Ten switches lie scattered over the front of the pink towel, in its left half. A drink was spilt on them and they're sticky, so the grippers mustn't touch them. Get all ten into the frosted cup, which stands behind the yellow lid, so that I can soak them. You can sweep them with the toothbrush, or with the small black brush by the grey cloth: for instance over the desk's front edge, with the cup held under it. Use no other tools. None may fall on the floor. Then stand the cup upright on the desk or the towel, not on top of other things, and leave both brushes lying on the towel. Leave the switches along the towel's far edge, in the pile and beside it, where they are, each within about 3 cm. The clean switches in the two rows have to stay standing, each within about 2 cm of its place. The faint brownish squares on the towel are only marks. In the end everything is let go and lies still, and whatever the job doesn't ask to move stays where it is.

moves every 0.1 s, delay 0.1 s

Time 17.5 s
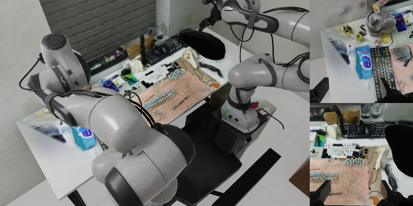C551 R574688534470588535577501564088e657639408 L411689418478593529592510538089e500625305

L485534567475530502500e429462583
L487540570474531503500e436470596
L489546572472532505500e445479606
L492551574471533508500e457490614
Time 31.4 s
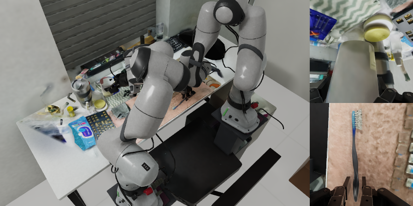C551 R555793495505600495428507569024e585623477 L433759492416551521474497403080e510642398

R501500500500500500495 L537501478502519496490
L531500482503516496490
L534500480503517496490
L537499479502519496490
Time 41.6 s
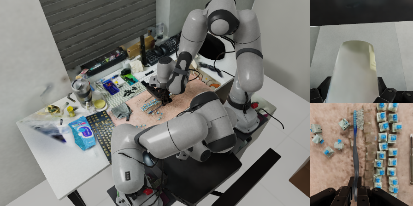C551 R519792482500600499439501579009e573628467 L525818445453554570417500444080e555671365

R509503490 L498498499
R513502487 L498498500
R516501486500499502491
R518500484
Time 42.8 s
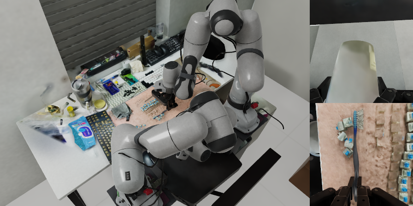C551 R527793474500600499437501577009e574626464 L525817445452553570418500443080e555671365

R514500488
R513500489
R511500491
R510500493
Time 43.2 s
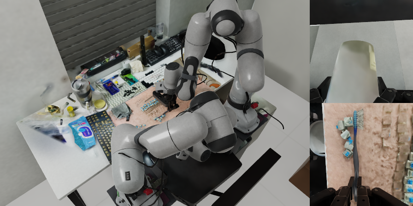C551 R528793472500600499436501577009e575626463 L525817445452553570418500443080e555671365

R508500494
R508500495
R507500496
R506500497
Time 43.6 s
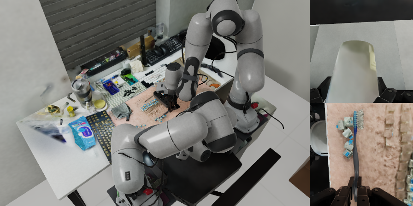C551 R529793471499600499436500577009e575626463 L525817445452553570418500443080e555671365

R504500498
R503500499
hold
hold
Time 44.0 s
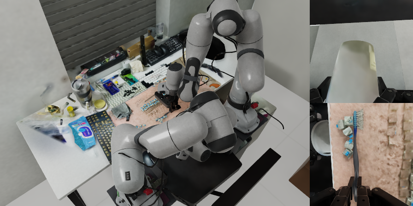C551 R531793470499600499437500578009e575626463 L525817445452553570418500443080e555671365

hold
hold
hold
hold
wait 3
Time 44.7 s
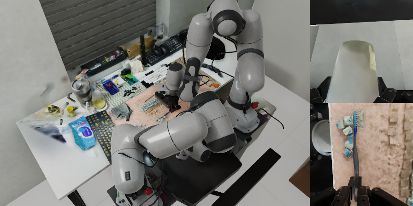C551 R531793470499600499437500578009e575626463 L525817445452553570418500443080e555671365

hold
R498500501500495500491 L498501499
R498500502500490500491 L496501498
R497500502500485500491 L496501498
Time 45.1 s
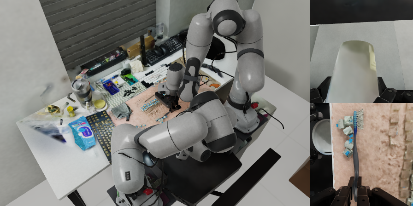C551 R531793470499600499435500576009e575626463 L525817445452553569418500443080e555671365

R496500502500481500491 L496500498
R494500503500479500491 L496500498
R493500503500478500491 L497500498
R494500501500482500491 L497500499
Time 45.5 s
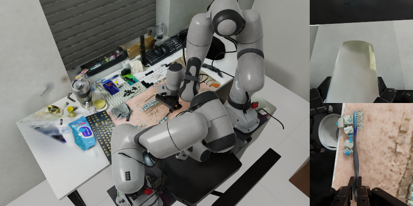C551 R531793470499600499424500565009e575625463 L524817445452553569418499443080e555671365

R495500499500487500491 L498500499
R497500496500492500491 L500500500
R499500495500496500491 L502500502
R501500494 L505500504
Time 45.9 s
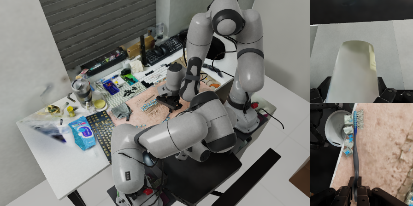C551 R531793469499600499415500553009e575625464 L524817445451553569418499443080e555671365

R503500492 L506500505
R506499489 L507500506
R509499486 L507501506
R512498483501499499491 L506501506
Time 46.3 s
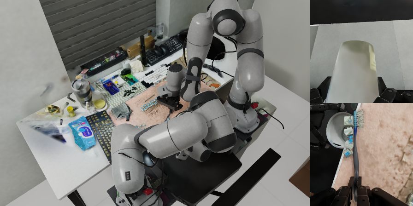C551 R531793468499600499414500551009e576625463 L524817445452553569418500443080e555671365

R514497481 L505501505
R511482485 L504501504
R506467490 L504501504
R502467497501503500491 L503501504
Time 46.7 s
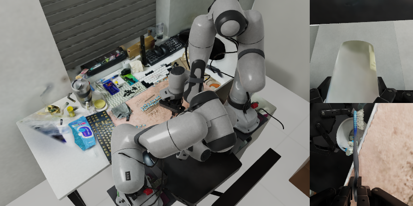C551 R534793464500600499413500549009e576625461 L525817445452553569418500443080e555671365

R495466495501509500491 L503501503
R491469490501514500491 L501501502
R486477483501521499491
R483484479501525499491
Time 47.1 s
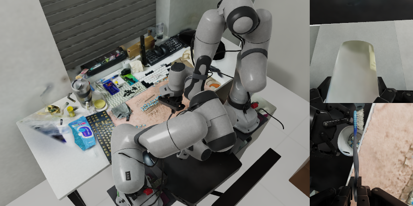C551 R533784461499600500417500555009e586619458 L526817446452554569418500443080e555671365

R478490477500528499491
R474495477500529499491
R472497477500530498491
R471500477500531498491
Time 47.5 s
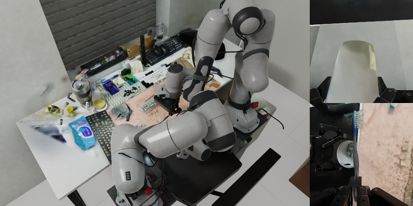C551 R529781455499600500430499572009e588618455 L526817446452554569418500443080e555671366

R470502477501531498491
R470504477501531498491
R470505477501531498491
R470505477500531498491
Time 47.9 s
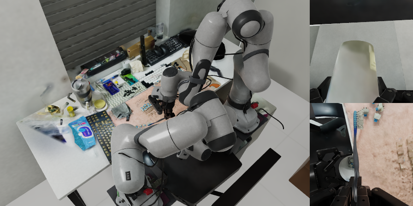C551 R521780447498600500457500590009e586620452 L526817446452554569418500443080e555671365

R470505477500531498491
R469505477501531497491
R469505477501530497491
R469505477501530497491
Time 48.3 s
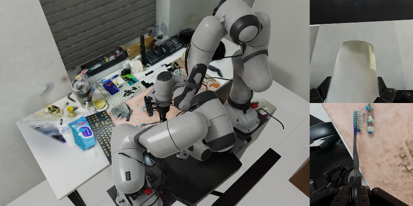C551 R515780441498600499481501598009e583621448 L525817446452553569418500443080e555671365

R469505477501531498491
R470505477501531498491
R470505477501531498491
R470505477501531498491
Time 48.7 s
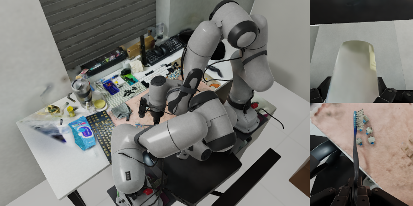C551 R507781432498600499513501599009e579624443 L525817446452553569418500443080e555671365

R469505477501531498491
R469505477501531497491
R470505479501529497491
R473504481502526497491
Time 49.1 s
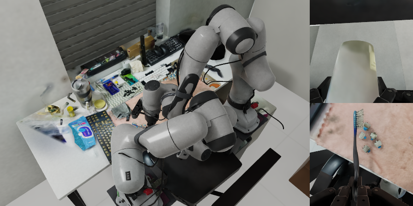C551 R501781426498600498538502593009e576627439 L525817446452553569418500443080e555671365

R476504485502522498491
R482504490502516498491e489511491
R485504492502514498491
R487504494502512498491
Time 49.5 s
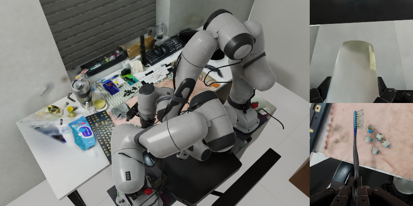C551 R494781420498600499557502582009e574630435 L525817446452553569418500443080e555671365

R488503493502512498491
R488503492502511498491
R488503492502511498491
R488503493502511498491
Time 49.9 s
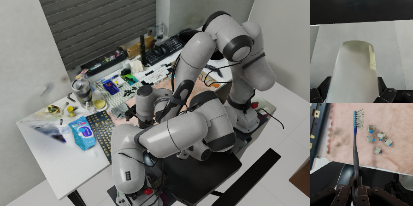C551 R492781418498600499565502576009e573631434 L525817446452553569418500443080e555671365

R489503495502509498491
R492502497502507498491
R493502499502505498491
R495502500501504498491
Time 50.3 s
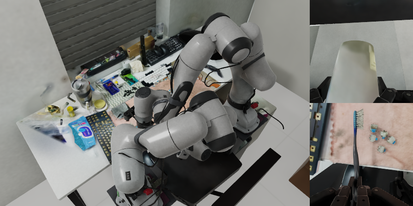C551 R491782417498600499569502572009e572632433 L525817446452553569418500443080e555671365

R495502501501504498491
R496502501501504498491
R496502501502503498491
R496501500502503498491
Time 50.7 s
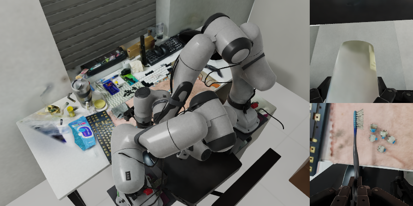C551 R490782417499600499570502571009e572632432 L525817446452553569418500443080e555671365

R496501500
R498501500
hold
hold
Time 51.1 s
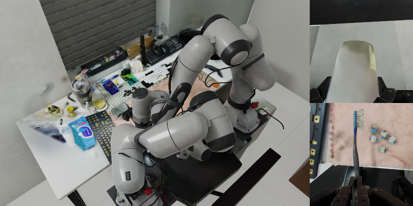C551 R489782416500600500572500569009e571633431 L526817446452553569418500443080e555671365

R501499502
hold
hold
hold
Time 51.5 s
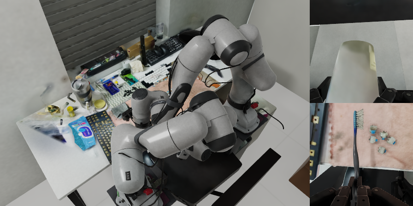C551 R489782417500600501572499569009e571633431 L526817446452553569418500443080e555671365

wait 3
R501507500
R501516500
R501522500
R500526499
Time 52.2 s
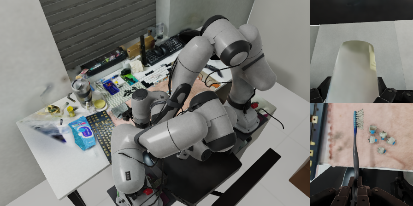C551 R490783417501600501572499570009e570634431 L526817446452553569418500443080e555671365

R497525498
R494522496
R494517497497500502491
R495513499497500502491
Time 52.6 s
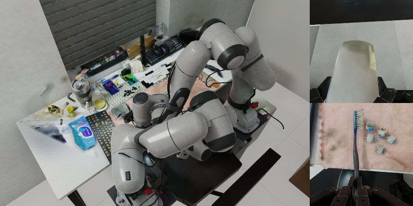C551 R491789418502600503571496570009e568637429 L526817446452553570418500443080e555671365

R499509502497500503491
R503506505497500503491
R509505509497500503491
R516505512497500502491
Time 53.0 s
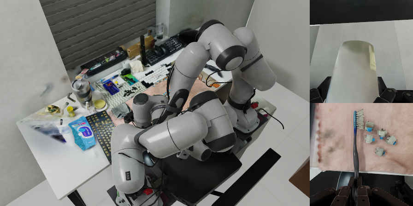C551 R491791419502600503572497569009e567637429 L526817446452553570418500443080e555671365

R520503515497499502491
R522501515497499502491
R524498515497498502491
R526497516497498502491
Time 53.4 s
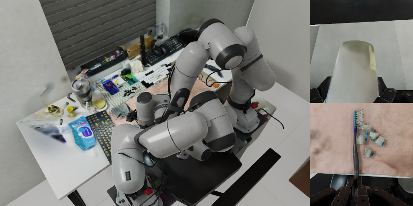C551 R495793423502600503572496569009e567637431 L526817446452553570418500443080e555671365

R526497517496499502491 L496500497
R526497517496499502491 L492500493
R525497516497499502491 L487500490
R523497515497499502491 L485500487
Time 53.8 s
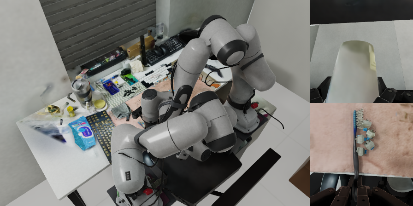C551 R502793428502600502572497569009e569634433 L524817446451553569418500443080e555671365

R517484509497498502491 L485499487
R511471505497498502491 L486499487
R507472510497490503491 L487499487
R506477518498482502491 L487500487
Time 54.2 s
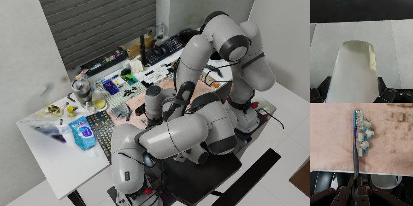C551 R505790430501600501572498569009e571631436 L520817442450552569419500442080e556671363

R508485526499475501491 L486500487
R509491531499473500491 L486500487
R508493532499471500491 L486500486
R507494529498471500491 L487501486
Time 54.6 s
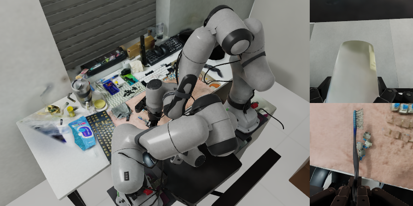C551 R505786437500600502556499583009e574628440 L515817439450551570418500442080e556671362

R507494527498470500491 L487501485
R506493525498470500491 L487501485498502499490
R506493525498470500491 L487502485498502499490
R506493525498470501491 L487502485498502498490
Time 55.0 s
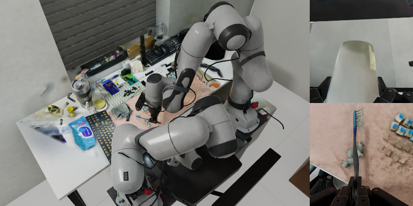C551 R505785446501600501530498595009e574627446 L511817436450551570418500442080e557671360

R506493525498470501491 L491503488497501498490
R506493525498470501491 L496503491497501499490
R506493525499470501491 L499503494497501499490
R506493525499470501491 L501503496497501499490
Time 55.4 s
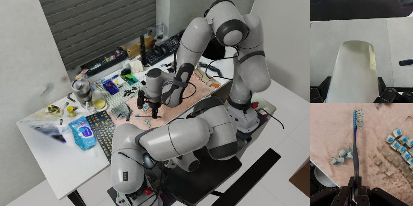C551 R506785453501600501506499600009e574626450 L508816433451551571418500443080e557671359

R506493524499470501491 L501503496497501499490
R505493524498470501491 L501503496497501499490
R505493516498478501491 L501502496
R505493515498479501491 L500501497
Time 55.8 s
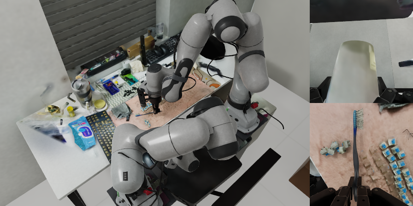C551 R506784462501600501475499597009e574626455 L508817433451552570418500443080e557671359

R504494513499480501491
R504494512499480501491
R504494509499485501491
R504494508498487501491
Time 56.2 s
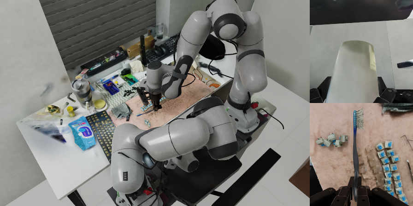C551 R506784466501600501459499591009e575626458 L508817432452553570417499444080e557671359

R504494507498488501491
R504494508499488501491
R503494508499487501491
R503494508499487501491
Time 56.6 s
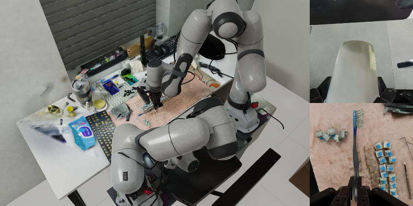C551 R507783469501600501450499587009e575625460 L508817432452553570417499444080e557671359

R503495506499489501491
R502495504499492501491
R502495501499494501491
R502495500499496501491
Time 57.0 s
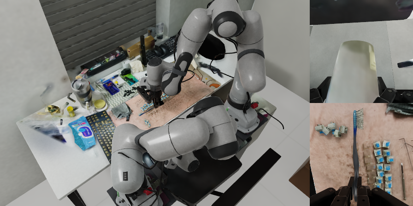C551 R507783471501600501444499583009e575625461 L508817432452553570417500444080e557671359

R501495499499497501491
R501495499499497501491
R502496500499497501491
R503497500
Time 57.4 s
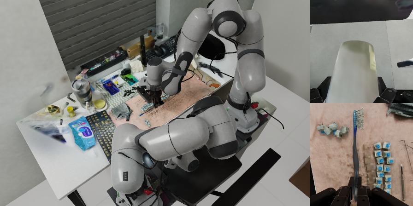C551 R507783471501600501442500581009e576625461 L508817432452553570418500443080e557671359

R503498500
hold
hold
hold
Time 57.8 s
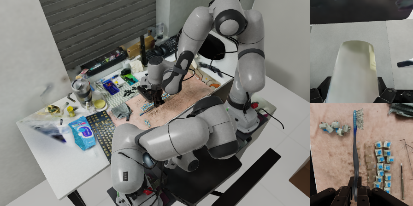C551 R507782471501600501440500580009e577624462 L508817432452553570418500443080e557671359

hold
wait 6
R493507498499500501491 L498500499
R487513495499498502491 L495500499
R484519494498497502491 L495500499
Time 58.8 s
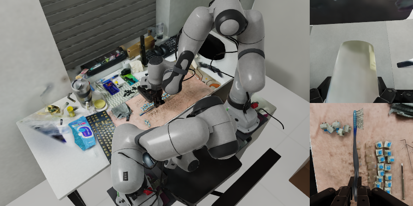C551 R507782471500600500440500580009e577625462 L508817432452553570417499444080e557671359

R482524494498497502491 L496500499
R484526497 L497500499
R486527499
R489524500
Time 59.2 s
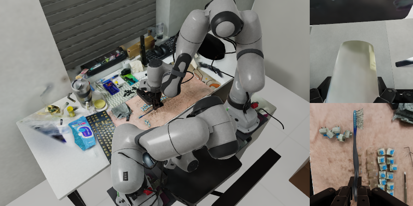C551 R505785469499600499438500579009e573627462 L507817432452553570417499444080e557671359

R490520500
R491516500
R491514500
R494511498
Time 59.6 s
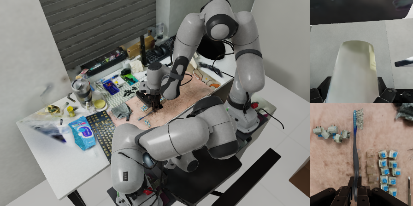C551 R505790469499600499438500579009e569630463 L507817432452553570417499444080e557671359

R496509496
R499507493
R502506490
R506506487
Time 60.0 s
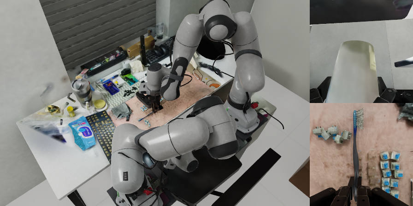C551 R505791468499600499438500578009e568631463 L507817431452553570418499443080e557671359

R510505484
R512504481
R513503480501501500491
R509501485
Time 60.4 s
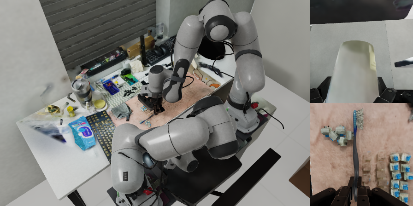C551 R507793464499600498437501577009e568631462 L507817431452553570418500443080e557671359

R510500486
R510500488
R511500489
R509500492
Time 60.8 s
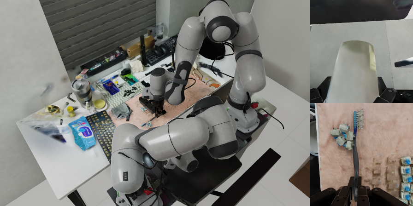C551 R509793460499600498436501577009e569630460 L507817431452553570418500443080e557671359

R509500493501501500491
R508500493
R508500492
R509500491
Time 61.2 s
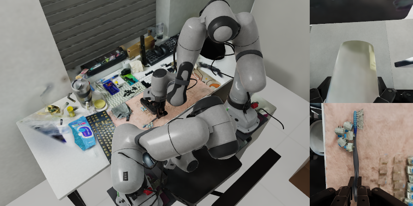C551 R511793458499600498436501577009e569630459 L507817431452553570418500443080e557671359

R508500492
R506500494
R504500496
R503500498
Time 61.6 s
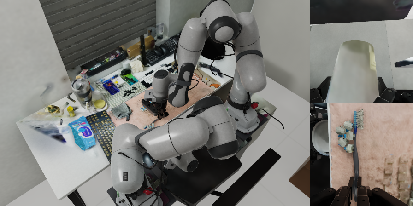C551 R513793457499600498435501576009e570629458 L507817431452553570418500443080e557671359

R503500499
R503500499
R502500499
hold
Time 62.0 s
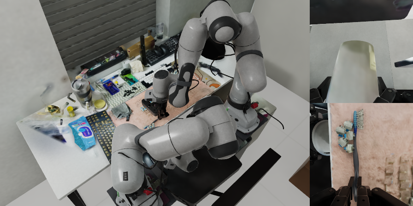C551 R513793456499600499436500577009e570629458 L507817431452553570418500443080e557671359

hold
hold
hold
hold
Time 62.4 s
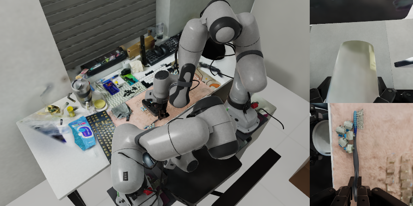C551 R513793456499600499437500578009e570629457 L507817431452553570418499443080e557671359

R502500498
R504500496
R507500492
R510500488
R511499486
R512499485501499499491
